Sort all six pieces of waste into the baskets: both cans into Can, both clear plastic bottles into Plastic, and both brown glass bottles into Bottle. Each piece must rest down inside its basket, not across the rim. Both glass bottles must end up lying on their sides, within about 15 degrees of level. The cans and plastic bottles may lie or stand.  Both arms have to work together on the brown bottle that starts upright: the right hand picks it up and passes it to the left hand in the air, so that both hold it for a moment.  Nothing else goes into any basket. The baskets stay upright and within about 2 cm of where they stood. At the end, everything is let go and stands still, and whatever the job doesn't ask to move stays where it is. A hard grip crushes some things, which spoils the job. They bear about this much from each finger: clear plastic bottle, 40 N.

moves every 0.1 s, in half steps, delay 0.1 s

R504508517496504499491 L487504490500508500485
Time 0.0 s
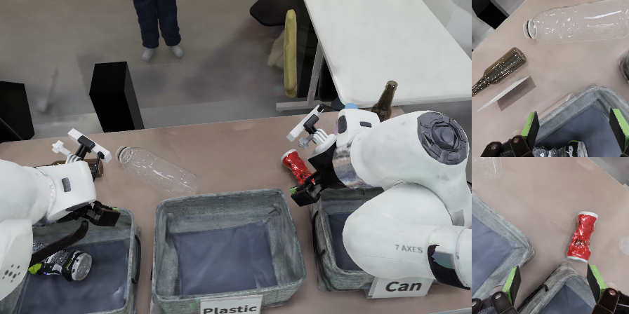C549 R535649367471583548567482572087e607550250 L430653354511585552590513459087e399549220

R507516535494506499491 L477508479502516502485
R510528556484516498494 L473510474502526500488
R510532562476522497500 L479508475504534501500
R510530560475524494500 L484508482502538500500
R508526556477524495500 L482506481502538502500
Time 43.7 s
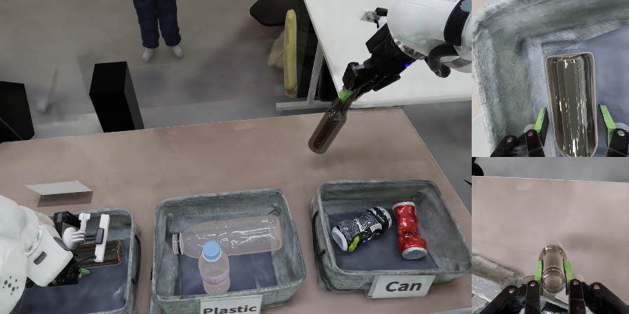C549 R559630409458588520589535530029e602553279 L419681339515595529512527405064e396549230

R441486460495502522490 L498462488
R441486460495502522490 L498446484
R443490460495504522490 L500446484
R445490462495504520490 L518448499498500498500
R443488462495504520490 L533444509497500495500
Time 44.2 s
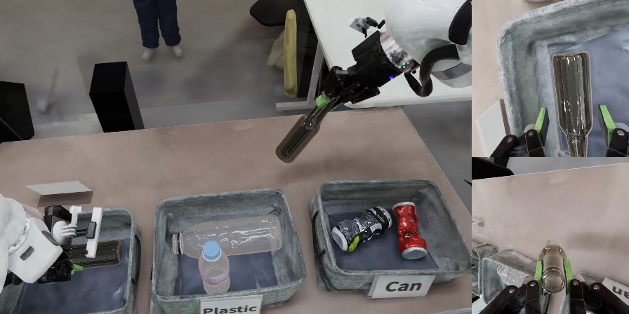C549 R545627399444581517582551526029e602552273 L420670337516594529512528405064e393549221

R465490475496502514490 L523464509
R467492475496502514490 L525468508497498492500
R456490470496502518490 L533462511496498485500
R439486457495502522490 L548444517495500481518
R441486460495504522490 L546444518493500481518
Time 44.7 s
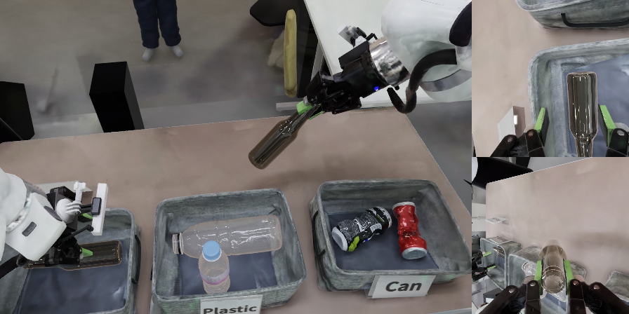C549 R533625391432572514573564522029e603551270 L428659340523594527515524404066e391550218

R445488462495504522490 L542450520495500481515
R443490462495504522490 L544452520495500481506
R441486461495504522490 L546450520492500483500
R443486460495504522490 L546450520492500483500
R445488462493504519490 L543450522493500481500
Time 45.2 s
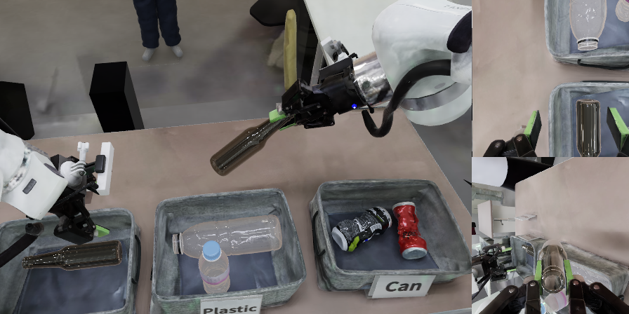C549 R516622380419557512559580515029e603550265 L441643345539589521520514403082e390550221

R445488462495504520490 L544450520495500481500
R445486462496504516490 L546452520495500481500
R449488463496504514490 L546450520495500481500
R456492468499502510490 L543454522495500481500
R461492474499502508490 L541454522494500483500
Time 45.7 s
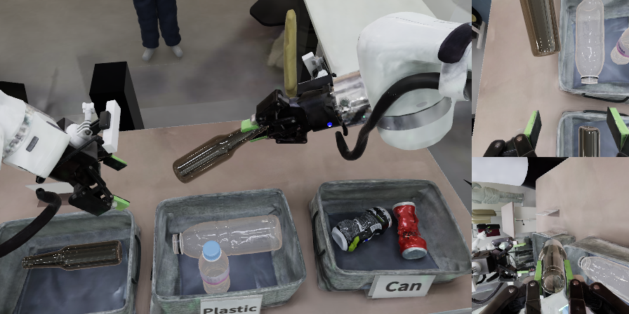C549 R503619372413548512549587510029e603550262 L451631350553583518522507403082e390549225

R470494480 L538460519496500485500
R474492482 L532466517495500489500
R480494485 L525474511497500492500
R484496488 L521478511
R487496490 L517482510
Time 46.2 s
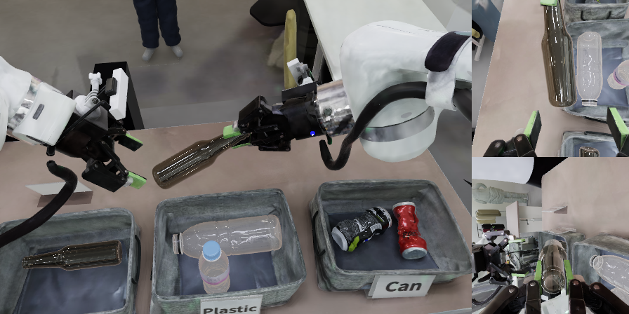C549 R495619367412546512547588510029e602550261 L460622354561578515523501403082e392549229

R487496490 L515486508498500498500
R489496490 L513488506
R489496490 L511490506
R495498495 L506494503
R495498495 L506496503
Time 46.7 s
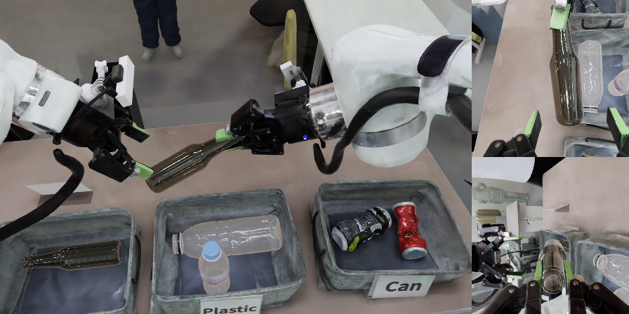C549 R492618365412546512547588510029e602550260 L463619355562577515522501403082e394549231

R491498493 L507494505
R493498493 L511492508
R496498497 L511492508
R502498500 L505496505
R502496500
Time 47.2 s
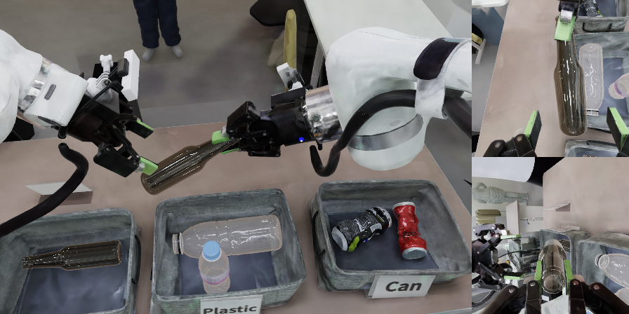C549 R491618364412546512547588510029e602550260 L465617356562577515522501403082e395549232

hold
hold
hold
hold
hold
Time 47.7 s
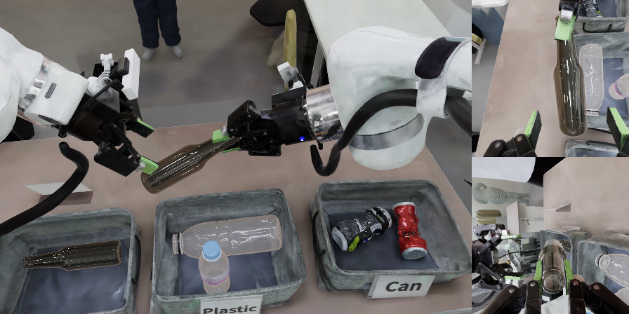C549 R491618364412546512547588510029e602550260 L465617356562577515523500403082e395549232

hold
L510514503500500498500
L519528507
L527536512
L527532512500500498500
L521522507
L515522506
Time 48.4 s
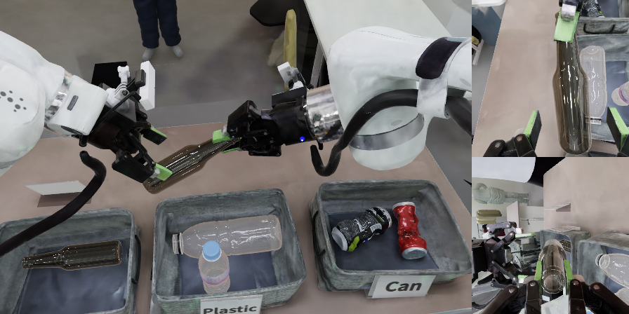C549 R491618364412546512547588510029e602550260 L470624358563576514522499403082e398549236

L516516504
L514514504
L510512503
L508510503
L510510503
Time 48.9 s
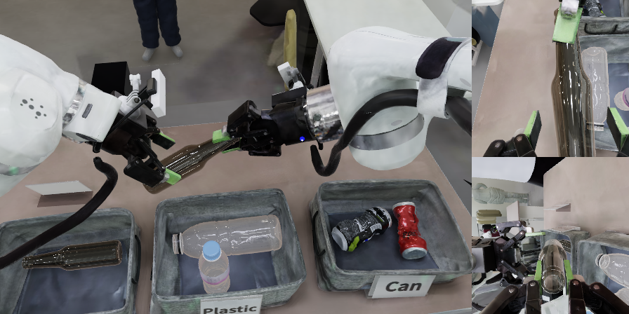C549 R491618364412546512547588510029e602550260 L473628359563576514523499403082e400549238

L510510503
L510510503502500500460
L510510503502500500460
L508508501502500500460
L506506501500500500460
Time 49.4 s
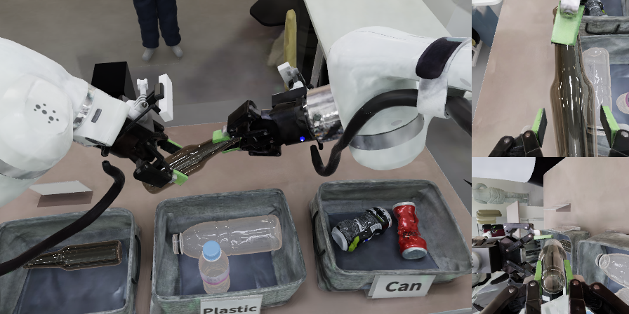C549 R491618364412546512547588510029e602550260 L475630359563576514522500403065e402549240

L502502500500500498460
L502500502500500498460
L500500502500500500460
L500500500500500500460
hold
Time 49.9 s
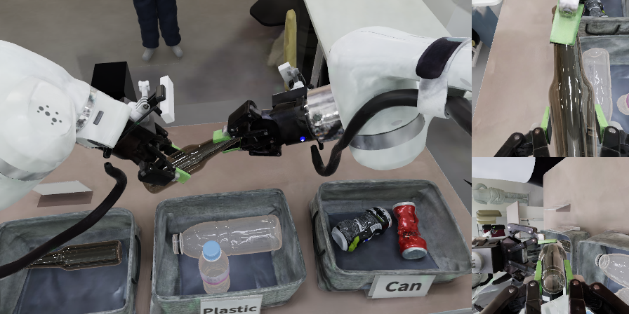C549 R491618364412546512547588509029e602550260 L476631359564576514522500403053e402549240

R500500500500500502537
R500500500500500502537
R500498500500500502537
R504504503500500498528
R518492500500500498518 L480504495
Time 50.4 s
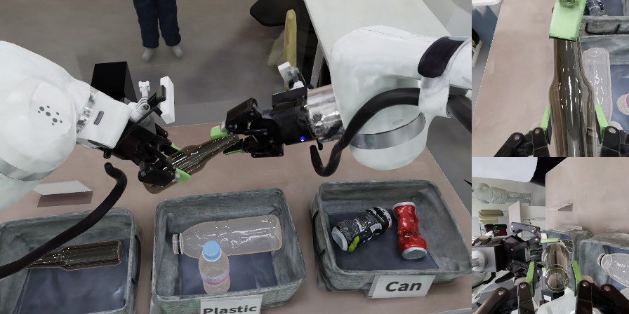C549 R491617364411544512546588510051e602550259 L476631359563576514522500403053e402549240

R531478498500500500509 L461510491
R541466494 L440518484
R542468490 L436520481
R535476493 L436522479
R529478494 L437524477
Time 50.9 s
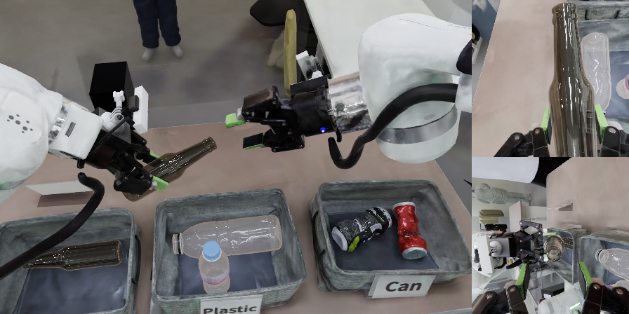C549 R499611363411544512546588510065e606550254 L464635357563576515523500403053e398549237

R525482495 L439524473
R521484497 L441526474
R518488499 L441528472499500504490
R516490498 L442528470497500506490
R514492498 L444528466495500509490
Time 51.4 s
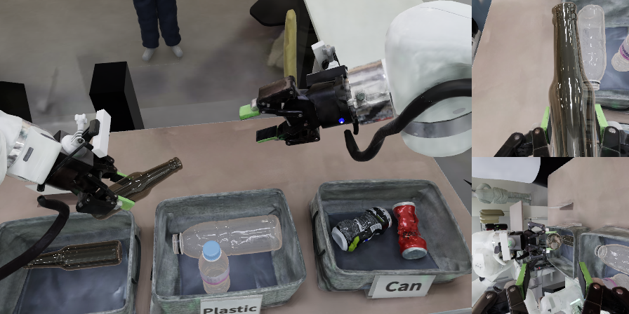C549 R504606362411544512546588510065e609550250 L448642351562577514523499403053e393549231

R513492496 L446530464492500513490
R510494497 L449532463490500517490
R510494497 L449530463487498518490
R512494498 L449532461487498518490
R512492498 L451532459489500519490
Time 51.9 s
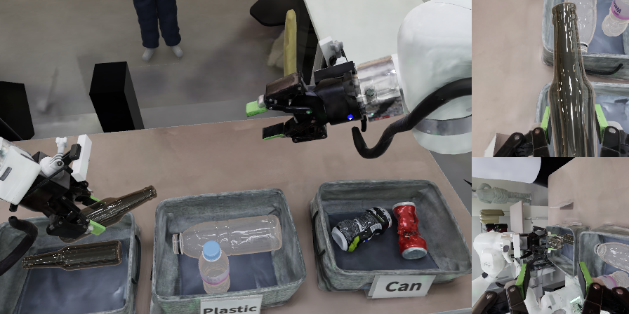C549 R507604362411545512546588510065e610550248 L434651342552585508524494403053e390549227

R508496497 L453534457490500517490
L453534457489498519490
L453534457489498519490
L455534457489500519490
L453534457488500516490
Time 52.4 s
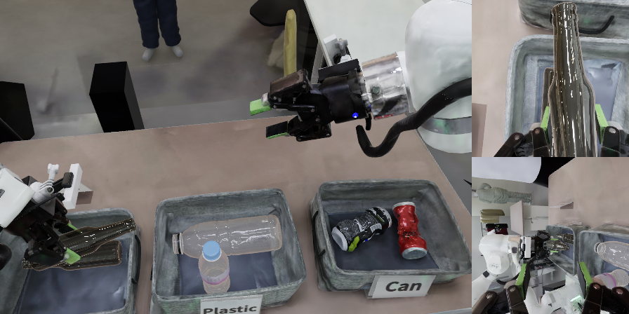C549 R508603361411545512546588510065e611550247 L421661330536593498527488404053e390549223

L451536459488498516490
L455538461492498515490
L457542462494500513490
L464544467497500508490
L469542474
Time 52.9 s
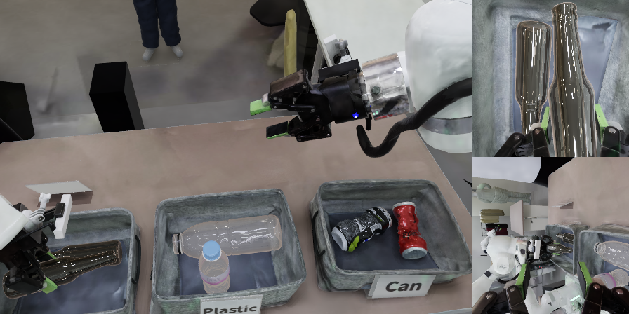C549 R508603361411545512546588510065e611550247 L409671320525596491530483406053e391549223

L482540487
L491542495
L500534500
L504526501
L500514500500500500514
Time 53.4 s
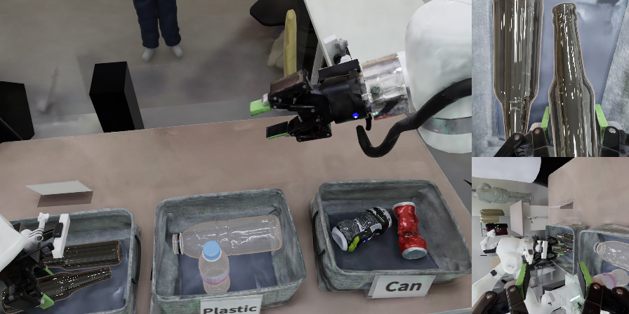C549 R508603361411545512546588510065e611550247 L407680319525597491530484406053e392549226

L500508500500500500512
L502504500500500500512
L502502500500500500505
hold
hold
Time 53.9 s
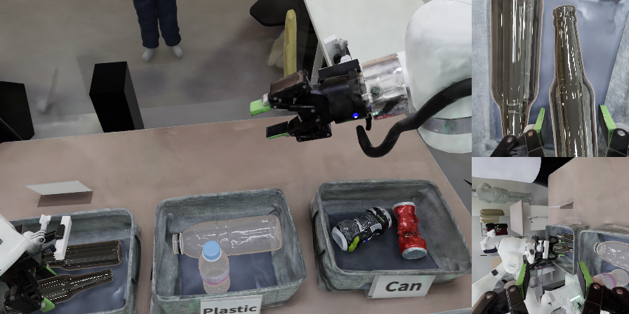C549 R508603361411545512546588510065e611550247 L407681319524597491530484406064e392549226

L498484502
L495466505
L493440505
L490428503
L492448501
L494456499
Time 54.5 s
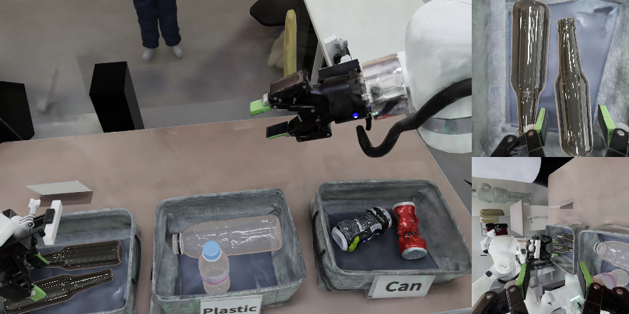C549 R508603361411545512546588510065e611550247 L406669320525596491530484406064e390550220

L498460498
L498450498
L497468495
L496480497
L498482498
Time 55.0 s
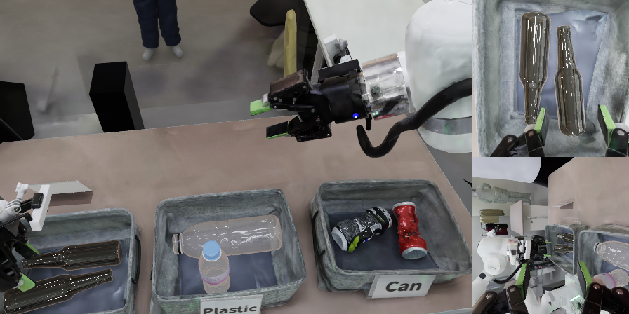C549 R508603361411545512546588510065e611550247 L406660321525596491530484406064e389550215

L498476498
L497480495
L496484497
L496490497
L499490496
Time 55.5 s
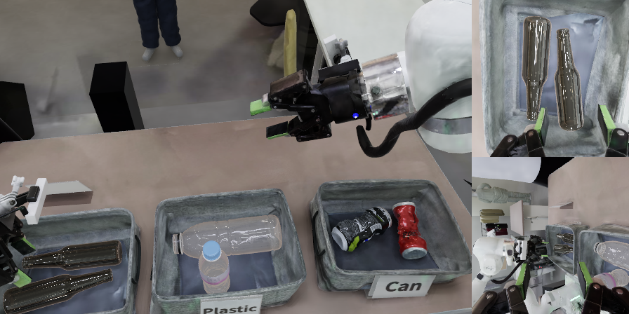C549 R508603361411545512546588510065e611550247 L406655321525596491530484406064e389551213

L499488496
L498484498
L496488497
L496498497
L499502496
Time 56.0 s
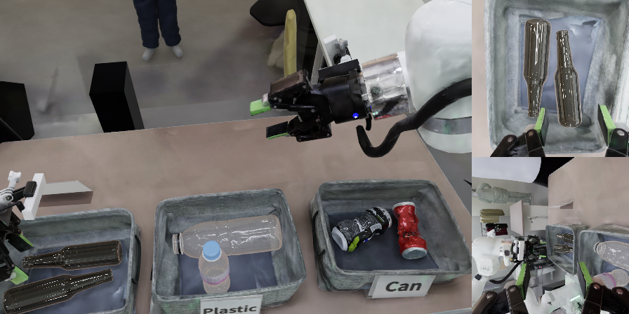C549 R508603361411545512546588510065e611550247 L406653321525596491530483406064e389551213

L498500498
hold
hold
hold
hold
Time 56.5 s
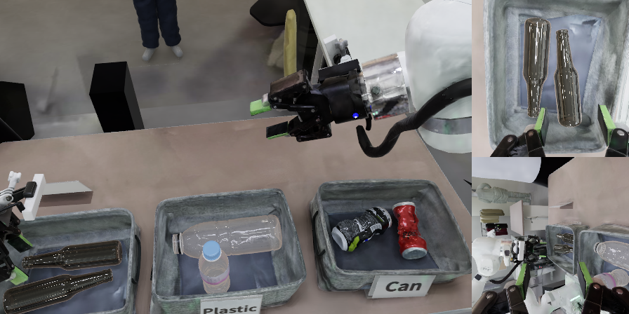C549 R508603361411545512546588510065e611550247 L406653321525597491530484406064e389551212

hold
hold
hold
hold
hold
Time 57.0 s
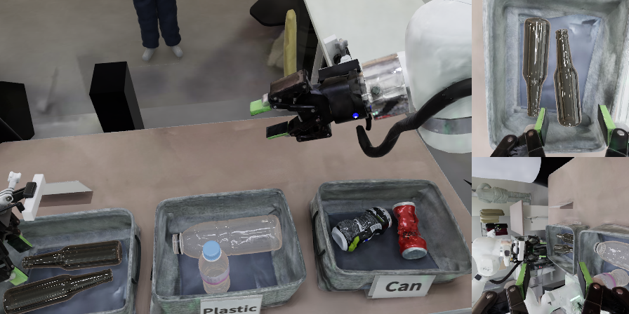C549 R508603361411545512546588510065e611550247 L406653320524597491530483406064e389551212

hold
hold
hold
hold
hold
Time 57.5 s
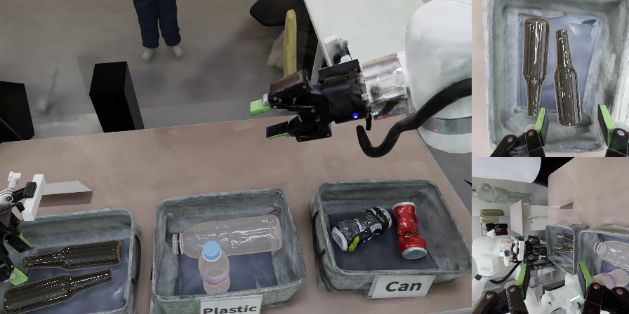C549 R508603361411545512546588510065e611550247 L406653320524597491530483406064e389551212

done
